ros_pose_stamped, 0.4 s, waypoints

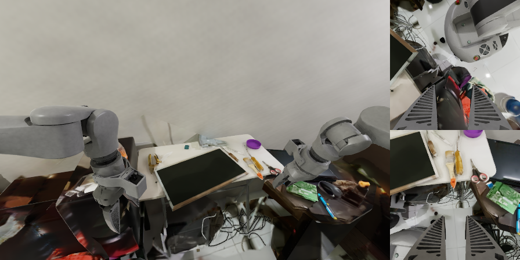R 502 -342 91, 34 5 -94, 13 -99 0, 48. L 349 241 124, 0 0 -100, -94 34 0, 80. Base. Camera 45 27 615, 87 -1 -50, -1 -100 1
right_pose: {position: {x: 0.5025, y: -0.3423, z: 0.0909}, orientation: {x: -0.982, y: -0.063, z: -0.175, w: 0.012}}
right_gripper: {position: 0.0476}
left_pose: {position: {x: 0.3485, y: 0.2412, z: 0.1236}, orientation: {x: -0.574, y: 0.819, z: 0.000, w: 0.001}}
left_gripper: {position: 0.0802}
base: {forward: 0.0000, left: 0.0000, turn_left: 0.000}

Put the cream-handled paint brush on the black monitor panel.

right_pose: {position: {x: 0.5024, y: -0.3424, z: 0.0908}, orientation: {x: -0.983, y: -0.063, z: -0.175, w: 0.012}}
right_gripper: {position: 0.0490}
left_pose: {position: {x: 0.3485, y: 0.2412, z: 0.1236}, orientation: {x: -0.573, y: 0.819, z: 0.000, w: 0.001}}
left_gripper: {position: 0.0825}
base: {forward: 0.0196, left: -0.0005, turn_left: 0.009}
